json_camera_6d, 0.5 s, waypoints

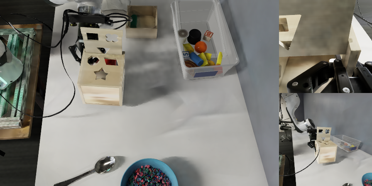R -189 -78 913, -6 100 -2, -100 -6 2, 11. Camera 884, 0 -46 -89
{"arm": {"position": [-0.189, -0.078, 0.913], "rotation": [-0.019, -0.025, -0.999, -0.998, -0.060, 0.021], "gripper": 0.011}}

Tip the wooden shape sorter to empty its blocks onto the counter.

{"arm": {"position": [-0.179, -0.070, 0.881], "rotation": [-0.144, 0.385, -0.912, -0.983, -0.163, 0.087], "gripper": 0.000}}
